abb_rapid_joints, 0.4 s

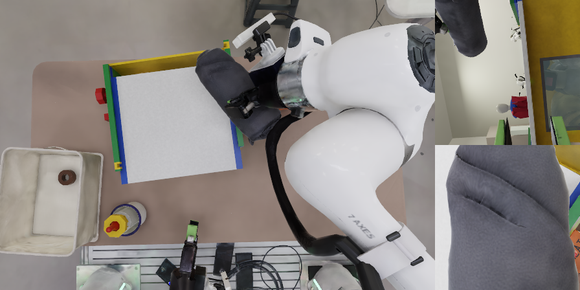R joints -19 11 48 -95 15 121 -17, 586 -48 298, 13 49 -87, 65 -70 -30, 70. L joints -59 -17 -26 -165 99 102 -61, 281 65 173, 99 -16 1, 1 1 -100, 34. Camera 451 -5 845, 6 1 -100, -2 -100 -1
T_ROB_R: MoveAbsJ [-19.1,11.0,47.7,-94.6,15.5,121.3,-16.6], vmax, fine, tool0;
T_ROB_R: g_MoveTo 70.4;
T_ROB_L: MoveAbsJ [-59.4,-16.7,-26.1,-164.6,99.3,101.6,-60.7], vmax, fine, tool0;
T_ROB_L: g_MoveTo 34.5;

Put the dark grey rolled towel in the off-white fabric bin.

T_ROB_R: MoveAbsJ [-13.0,12.3,46.8,-92.4,13.6,123.2,-7.7], vmax, fine, tool0;
T_ROB_R: g_MoveTo 30.6;
T_ROB_L: MoveAbsJ [-59.4,-16.7,-26.1,-164.6,99.3,101.6,-60.8], vmax, fine, tool0;
T_ROB_L: g_MoveTo 34.6;
